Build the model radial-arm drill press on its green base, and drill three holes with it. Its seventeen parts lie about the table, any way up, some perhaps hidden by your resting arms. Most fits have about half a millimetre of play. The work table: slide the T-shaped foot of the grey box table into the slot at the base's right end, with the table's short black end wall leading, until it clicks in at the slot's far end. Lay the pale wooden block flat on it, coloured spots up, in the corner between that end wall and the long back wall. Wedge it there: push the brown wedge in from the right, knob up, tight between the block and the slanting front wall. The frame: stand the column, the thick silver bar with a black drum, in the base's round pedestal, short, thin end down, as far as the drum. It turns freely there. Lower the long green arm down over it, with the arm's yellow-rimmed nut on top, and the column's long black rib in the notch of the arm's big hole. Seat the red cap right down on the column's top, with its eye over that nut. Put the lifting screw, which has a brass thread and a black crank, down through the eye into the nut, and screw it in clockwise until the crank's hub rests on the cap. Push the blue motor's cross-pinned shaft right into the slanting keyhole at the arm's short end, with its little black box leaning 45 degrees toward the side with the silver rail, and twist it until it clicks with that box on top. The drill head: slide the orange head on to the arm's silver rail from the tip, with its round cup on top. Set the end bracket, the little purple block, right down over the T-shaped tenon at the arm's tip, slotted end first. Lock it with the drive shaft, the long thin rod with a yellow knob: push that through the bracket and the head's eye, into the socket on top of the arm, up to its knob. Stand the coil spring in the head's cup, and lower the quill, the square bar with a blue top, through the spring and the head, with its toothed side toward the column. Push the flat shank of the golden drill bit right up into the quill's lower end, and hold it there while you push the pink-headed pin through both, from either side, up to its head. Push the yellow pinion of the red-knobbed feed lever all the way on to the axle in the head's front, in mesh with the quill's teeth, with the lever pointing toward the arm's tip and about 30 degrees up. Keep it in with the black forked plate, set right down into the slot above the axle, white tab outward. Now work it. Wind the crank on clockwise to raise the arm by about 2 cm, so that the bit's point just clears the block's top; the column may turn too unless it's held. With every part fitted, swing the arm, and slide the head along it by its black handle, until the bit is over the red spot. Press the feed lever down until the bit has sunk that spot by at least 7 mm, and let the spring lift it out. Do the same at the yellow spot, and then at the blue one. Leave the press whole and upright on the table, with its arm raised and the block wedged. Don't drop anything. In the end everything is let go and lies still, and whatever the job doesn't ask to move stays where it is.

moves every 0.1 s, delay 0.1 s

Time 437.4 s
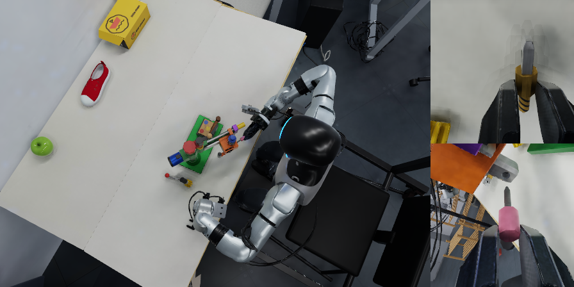C577 R530767320431519430478586546012e595732368 L490783257491599505486504401012e521725223

L521490503516485489490
L517491508517484490490
L515493511517484490490
L512493513518484491490
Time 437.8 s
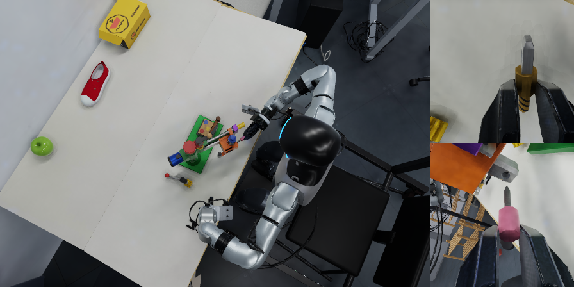C577 R530767320431519430478586546012e595732368 L497781257501598519504518402012e525720220

L511495514517483491490
L510495514517483491490
L509494516517483491490
L511495516517483490490e508499496
